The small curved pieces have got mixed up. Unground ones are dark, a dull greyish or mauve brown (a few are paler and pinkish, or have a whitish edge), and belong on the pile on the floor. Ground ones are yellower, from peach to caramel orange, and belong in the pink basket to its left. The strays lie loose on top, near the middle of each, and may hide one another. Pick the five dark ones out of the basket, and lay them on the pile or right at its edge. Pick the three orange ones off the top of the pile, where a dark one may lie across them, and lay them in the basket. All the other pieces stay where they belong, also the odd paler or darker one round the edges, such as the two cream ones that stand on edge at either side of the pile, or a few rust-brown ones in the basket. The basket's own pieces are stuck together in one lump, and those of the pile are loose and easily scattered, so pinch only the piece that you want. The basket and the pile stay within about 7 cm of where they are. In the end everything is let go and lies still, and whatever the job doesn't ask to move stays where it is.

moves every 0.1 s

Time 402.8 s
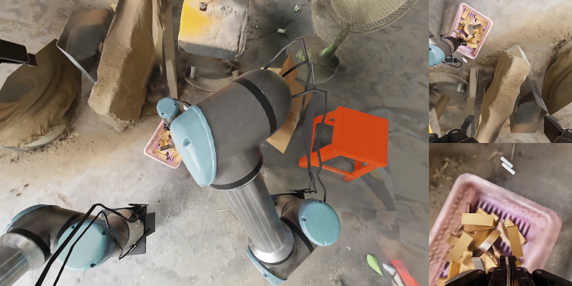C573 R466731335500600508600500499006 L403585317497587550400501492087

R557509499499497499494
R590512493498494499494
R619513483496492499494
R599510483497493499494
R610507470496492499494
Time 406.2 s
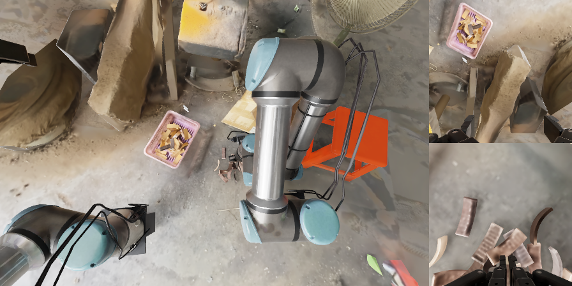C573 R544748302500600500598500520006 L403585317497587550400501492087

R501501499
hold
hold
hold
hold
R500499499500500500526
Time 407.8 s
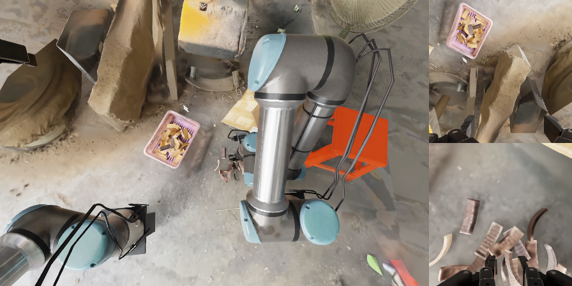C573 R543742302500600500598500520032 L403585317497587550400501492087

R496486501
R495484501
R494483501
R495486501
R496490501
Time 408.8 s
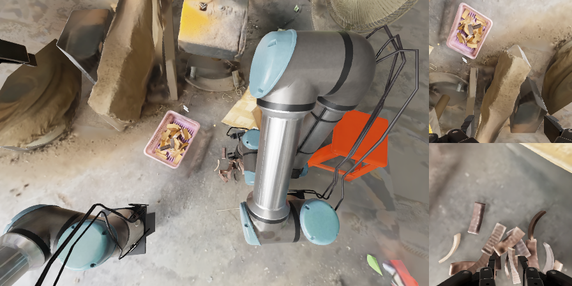C573 R542736303500600500598500520032 L403585317497587550400501492087

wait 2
R495501502
R480502508
R459501515500501500500
R433498520500502500500
R408491520500503500500
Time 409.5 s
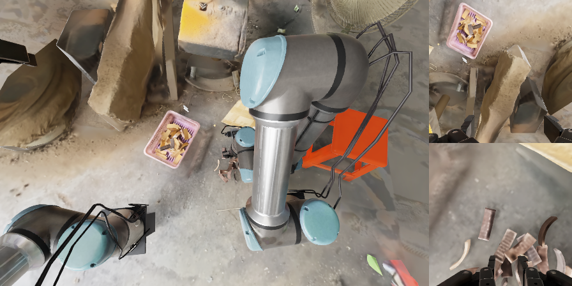C573 R533736305500600500598500519032 L403585317497587550400501492087

R388482514500504500500
R379474505500504500500
R385470495500504500500
R406472490500503500500
R436479490
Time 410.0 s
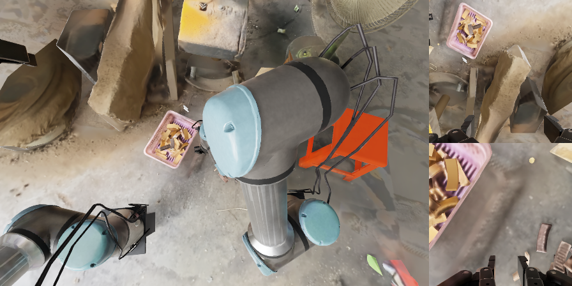C573 R501730307500600500599500515032 L403585317497587550400501492087

R462487493
R480493496
R490497498
R495498500
R498499500
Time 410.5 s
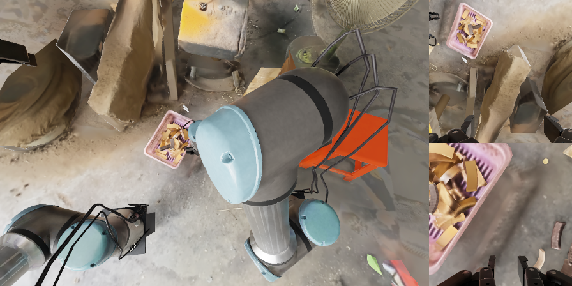C573 R494727306500600500599500515032 L403585317497587550400501492087

hold
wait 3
R498502502
R490506507499500498500
R479512515497501495500
R465519521495501491500
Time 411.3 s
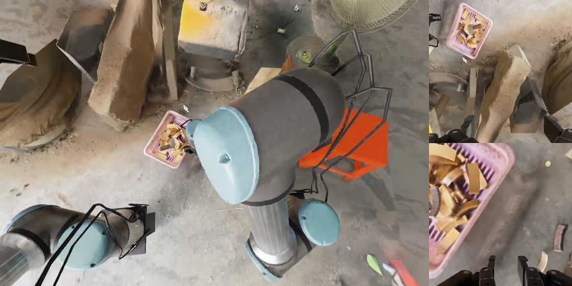C573 R491728308501600499599499514032 L403585317497587550400501492087

R451525526494502488500
R439528528494502485500
R429529527494502483500
R424527523495501481500
R422524517496501480500
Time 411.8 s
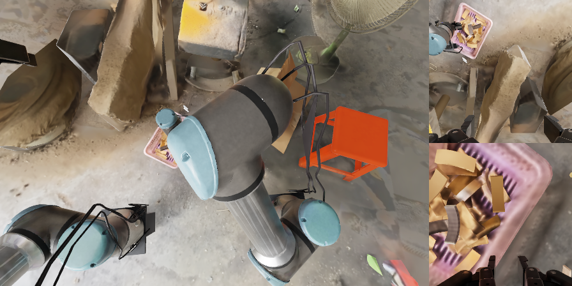C573 R473736316517598493598484513032 L403585317497587550400501492087

R425520510497500481500
R432516504498500482500
R443512500499499485500
R458508498500499488500
R473505497500499492500
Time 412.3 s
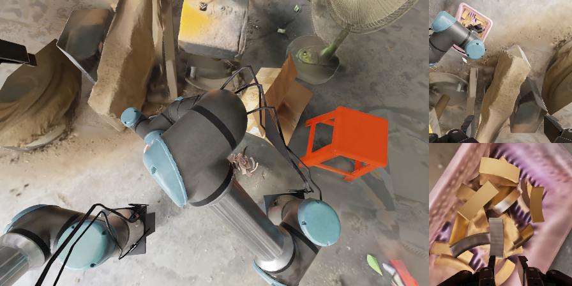C573 R454740318533594491594468514032 L403585317497587550400501492087

R485504497500500495500
R493503498
R497502498
R499502499
R500502499
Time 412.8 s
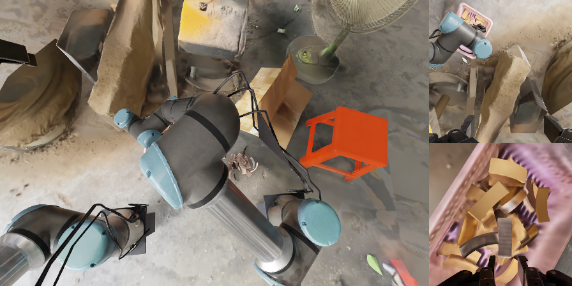C573 R451741318536593492593465514032 L403585317497587550400501492087

R500502499
hold
hold
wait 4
R504509500
R511528498
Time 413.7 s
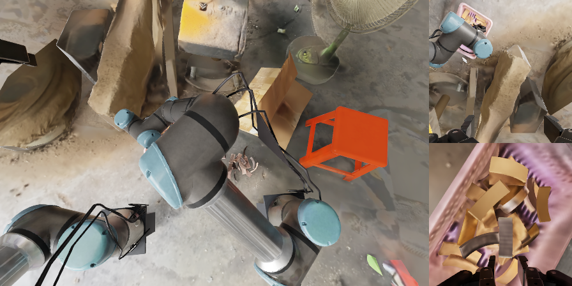C573 R451742317536593491593465514032 L403585317497587550400501492087

R514537497
R513533497
R510523498
R506513499
R503507499
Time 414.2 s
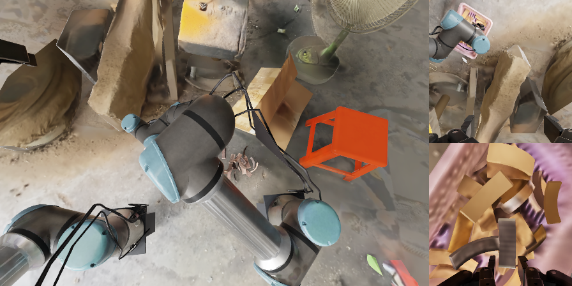C573 R454750317536593491593465514032 L403585317497587550400501492087

R502503500
R501502500
hold
hold
hold
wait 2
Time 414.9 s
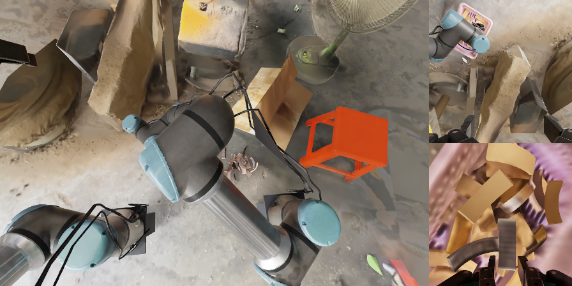C573 R454751317536593491593465514032 L403585317497587550400501492087

R500499500500500500468
R500499500500500500468
R500499500500500500468
hold
R499493500500500500476
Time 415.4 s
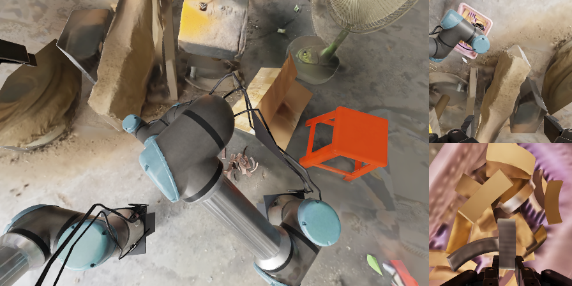C573 R454751317536593491593465514023 L403585317497587550400501492087

R498487501500500500478
R497485501500500501478
R496482501500500501478
R497480501
R497481500
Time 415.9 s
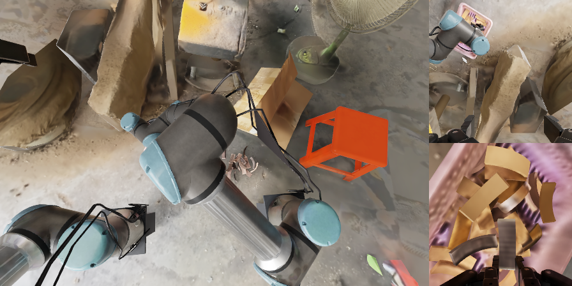C573 R454746317536593491593465514023 L403585317497587550400501492087

R499480500
R501479499
R502481499
R505480499
R508480498
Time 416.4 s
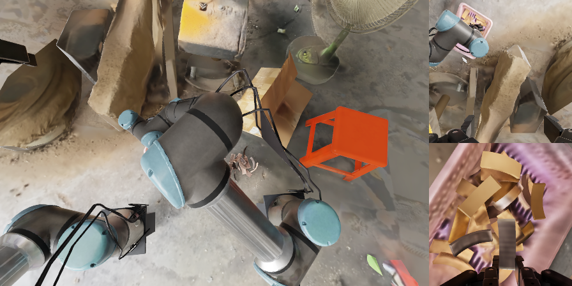C573 R454741317536593491593465514023 L403585317497587550400501492087

R508483498
R510482498
R511482498
R510484498
R511483498
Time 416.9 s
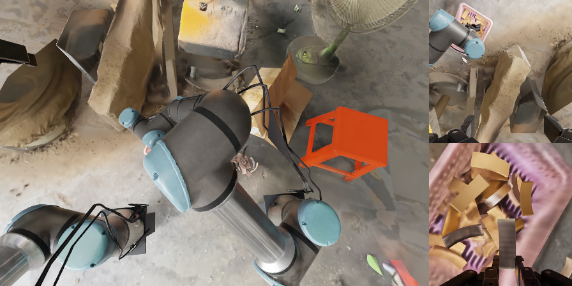C573 R458735316536593491593466514023 L403585317497587550400501492087

R511482498
R510483498
R508487498
R505492499
R503495500
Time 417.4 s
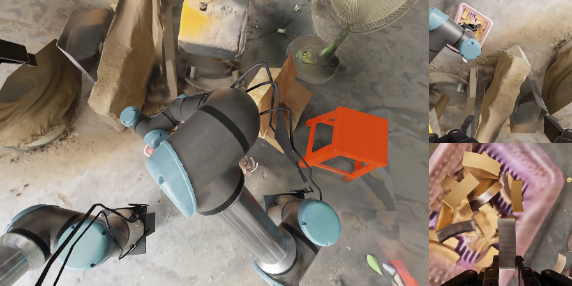C573 R460731315536593491593466514023 L403585317497587550400501492087

R501497500
hold
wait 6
R503502501501502500490
R512504502502507501490
R526508503505516502490
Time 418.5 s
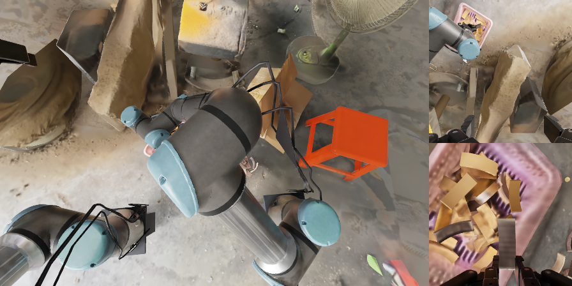C573 R461731315536593491593466513023 L403585317497587550400501492087

R543511502508527504490
R560514500511537506490
R575514495513547508490
R587511489515555509490
R595507480516561510490
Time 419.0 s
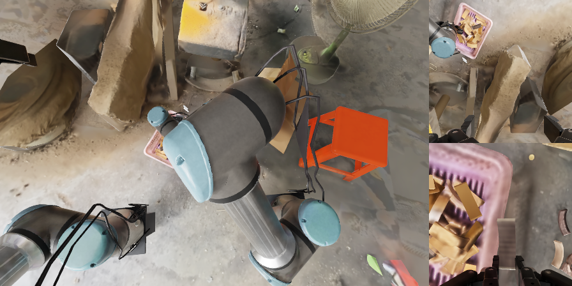C573 R480735315526596490592473471023 L403585317497587550400501492087

R598500471516565510490
R597493461515566510490
R592486454514566510490
R583479449513563510490
R572475448511559510490
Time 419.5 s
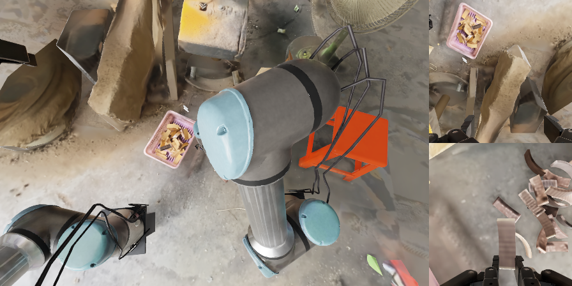C573 R509733304509599494554490416023 L403585317497587550400501492087

R560473450509552509490
R546475456507543508490
R532480467505532506490
R520486478504520504490
R511492487502512502490
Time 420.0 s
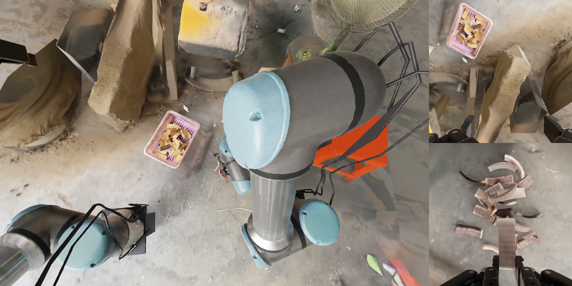C573 R522726292501600499515499401023 L403585317497587550400501492087

R505496493501506501490
R502498497500503500490
R501499498
hold
hold
